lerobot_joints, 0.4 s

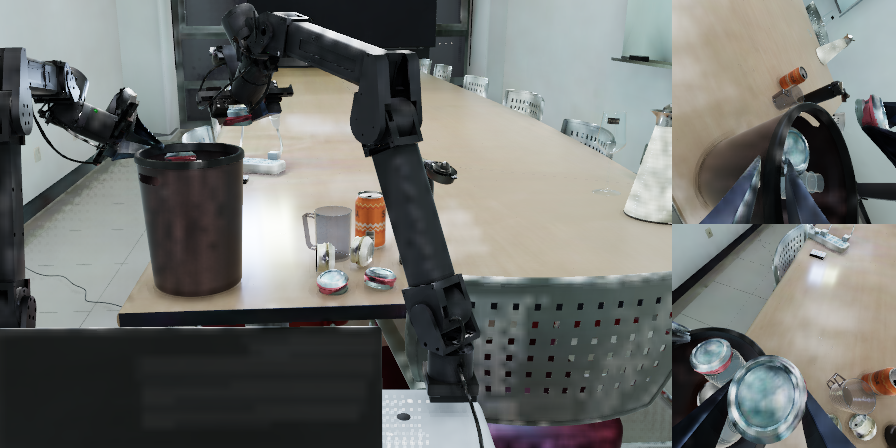R joints 43 113 127 -52 15 11, 423 30 302, 71 34 -62, 42 -91 -1, 53. L joints 3 105 97 -48 56 0, 438 190 244, 37 -80 -46, -41 -59 70, 19. Camera -854 -151 488, 96 0 -29, 0 -100 -1
{"right_j1.pos": 43.2, "right_j2.pos": 113.1, "right_j3.pos": 126.5, "right_j4.pos": -51.9, "right_j5.pos": 14.7, "right_j6.pos": 11.0, "right_grip.pos": 60, "left_j1.pos": 3.4, "left_j2.pos": 105.1, "left_j3.pos": 97.2, "left_j4.pos": -48.0, "left_j5.pos": 55.8, "left_j6.pos": -0.4, "left_grip.pos": 21}

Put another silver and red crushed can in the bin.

{"right_j1.pos": 48.6, "right_j2.pos": 122.2, "right_j3.pos": 137.1, "right_j4.pos": -59.2, "right_j5.pos": 2.8, "right_j6.pos": 1.8, "right_grip.pos": 52, "left_j1.pos": 3.4, "left_j2.pos": 105.1, "left_j3.pos": 97.2, "left_j4.pos": -48.0, "left_j5.pos": 55.8, "left_j6.pos": -0.4, "left_grip.pos": 16}
